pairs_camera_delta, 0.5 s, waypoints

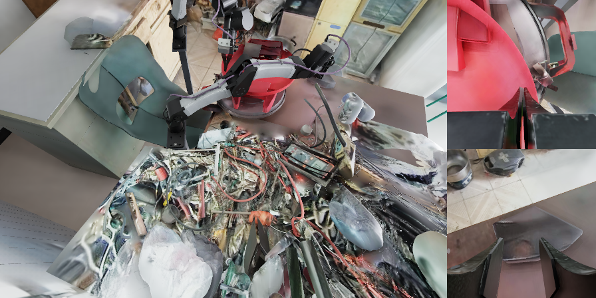R 453 -385 1004, 62 -47 63, 75 58 -30, 44. L 9 -356 933, -13 93 35, -99 -14 0, 0. Camera 810, 0 -45 -89

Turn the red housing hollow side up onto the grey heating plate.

R: rotation rx=+0.2 ry=+0.4 rz=+0.3 | L: position x=+1 y=-2 z=-1 rotation rx=+0.4 ry=-0.4 rz=+0.3
